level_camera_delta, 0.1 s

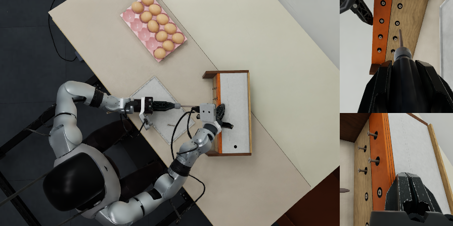R 182 1091 64, 46 50 73, 82 -56 -13, 0. L 0 1154 67, 100 7 -2, -7 99 -15, 26. Camera 1221, 0 100 4, 100 0 0

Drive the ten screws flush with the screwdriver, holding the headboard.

R494516496496500505500 L501495515492497498474
